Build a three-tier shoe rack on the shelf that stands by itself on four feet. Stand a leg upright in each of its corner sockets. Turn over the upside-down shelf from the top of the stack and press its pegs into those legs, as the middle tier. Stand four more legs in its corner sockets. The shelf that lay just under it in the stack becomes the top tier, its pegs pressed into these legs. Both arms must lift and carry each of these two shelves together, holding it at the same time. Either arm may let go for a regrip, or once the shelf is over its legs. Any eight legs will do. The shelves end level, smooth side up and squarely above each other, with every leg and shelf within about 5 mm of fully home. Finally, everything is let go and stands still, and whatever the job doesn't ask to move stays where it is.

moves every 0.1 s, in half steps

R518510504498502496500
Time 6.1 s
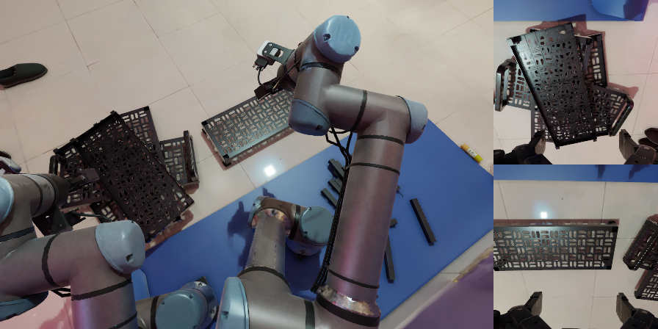C567 R517647370475588540413497451087 L392648296475589538414497450087

R565534517488504485500
R635568526473506471500
R712604527457508456500
R688588521462506462500
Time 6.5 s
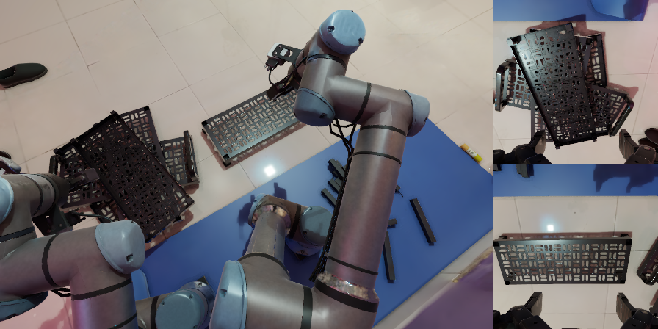C567 R530654372485594532412502453087 L392648296475589538414497450087

R736604504449504456500
R767610476436500455500
R720588473446500466500
R742590449436496467500
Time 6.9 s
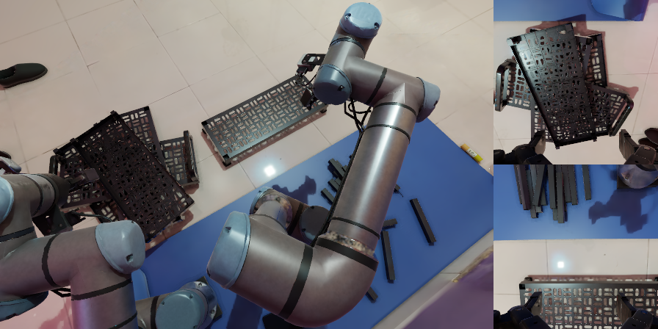C567 R559666372502599510412507453087 L392648296475589538414497450087

R738582429432494474500
R685562439446494480500
R672552433447494486500
R629538444459494491500
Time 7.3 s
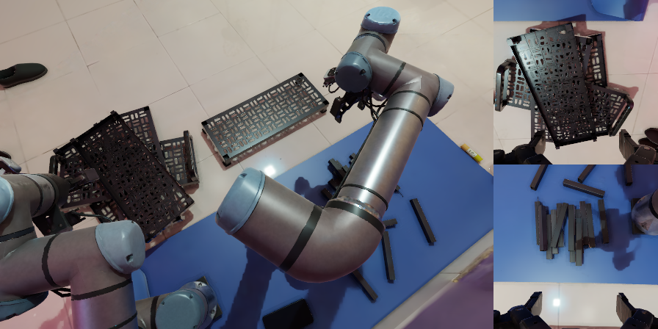C567 R583675364512598486414503450087 L392648296475589538414497450087

R591524460471496494500
R556514474482498496500
R530508486489498498500
R516504493
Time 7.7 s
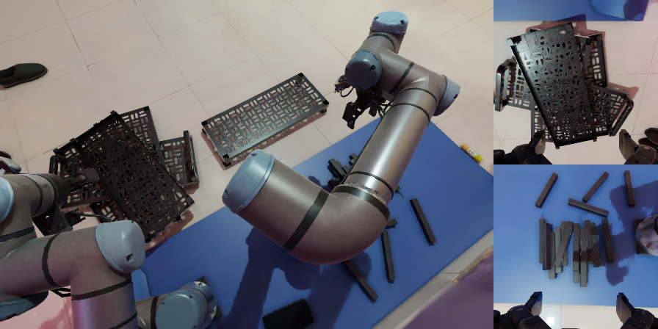C567 R592677360514596477414500449087 L392648296475589538414497450087

R509502496
R506500499
hold
hold
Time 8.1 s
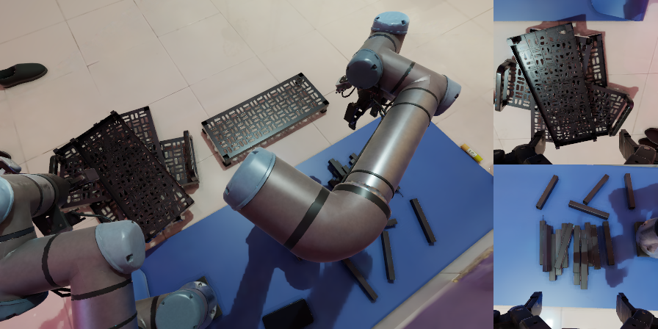C567 R593677360514596476414500448087 L392648296475589538414497450087

hold
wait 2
R497500501502500501460 L500500500500500500460
R497500501502500501460 L500500500500500500460
R497500501502500501460 L500500500500500500460
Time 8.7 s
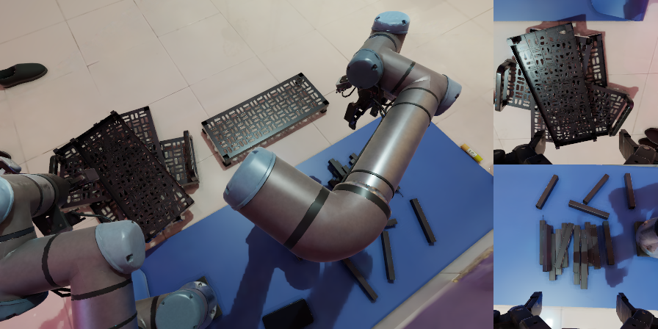C567 R592677360514596476414500448083 L392648296475589538414497450079

hold
R500500500500500500466 L500500500500500500465
R501500498500500500481 L500500500500500500481
L500500500500500500489
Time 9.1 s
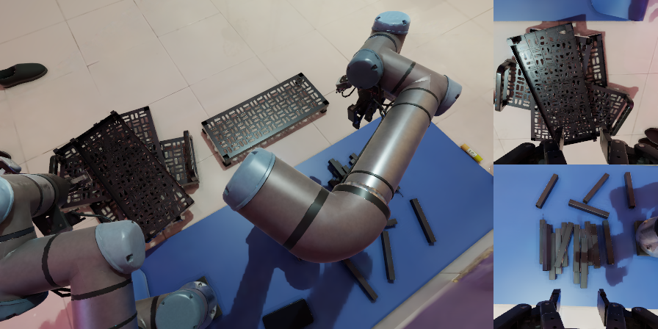C567 R592677360514596477414500448047 L392648296475589538414497450042

L500500500500500500489
hold
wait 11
R500524504497500498500
R500582512489500495500
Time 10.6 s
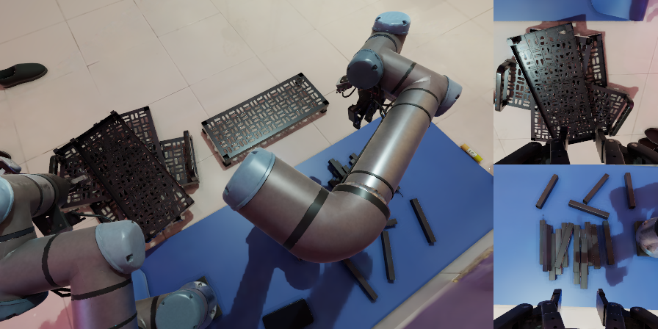C567 R593678360514596476414500448045 L392648296475589538414497450036

R493660515480500490500
R480732509472500485500
R481700504475500487500
R466722486473498483500
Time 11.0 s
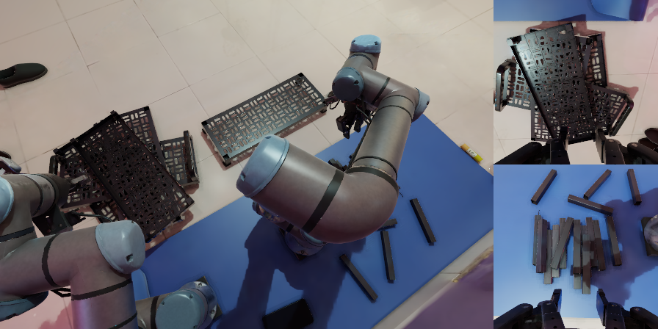C567 R592697362518593468414499448045 L392648296475589538414497450036

R458712469474498481500
R460682463477498483500
R468632468484498488500
R479580477489498491500
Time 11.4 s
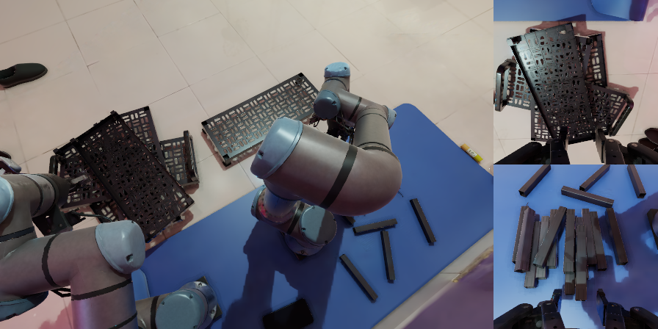C567 R587722358525588459415499448045 L392648296475589538414497450036

R489542488494498494500
R494520494
R497510498
R498506499
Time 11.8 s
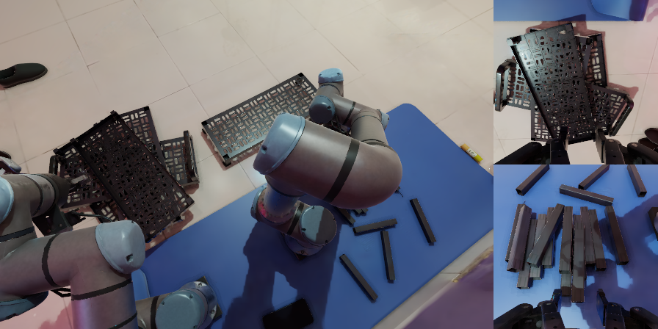C567 R586725357527586457415500447045 L392648296475589538414497450036

hold
hold
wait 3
R508522491
R525570471501502503500
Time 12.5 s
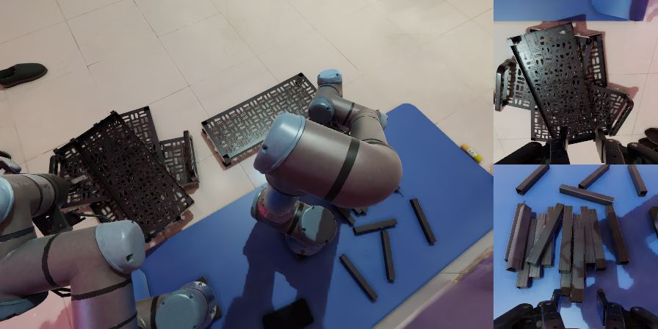C567 R586726357527586457415500447045 L392648296475589538414497450036

R538616443
R540624436501504503500
R530600445
R519564462
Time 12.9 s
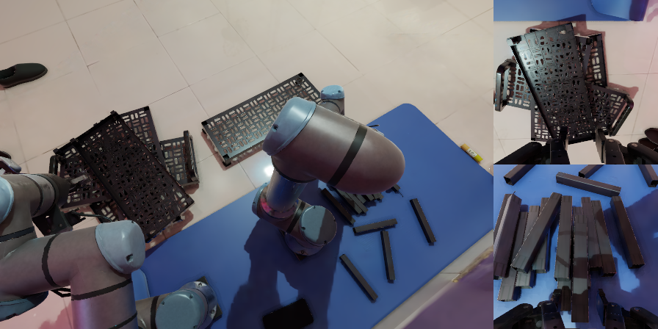C567 R590740351525587457414500448045 L392648296475589538414497450036

R509534478
R505516489
R503508495
R502504497
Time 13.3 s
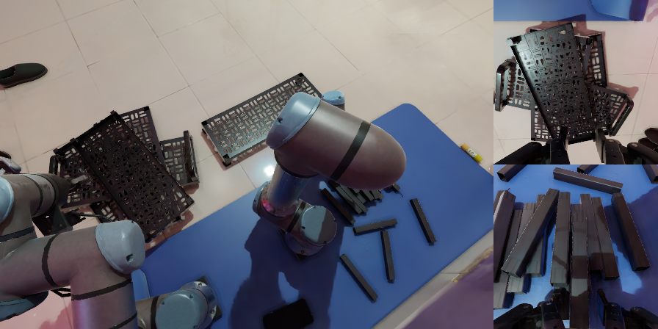C567 R591743349525587457414499449045 L392648296475589538414497450036

hold
hold
hold
hold
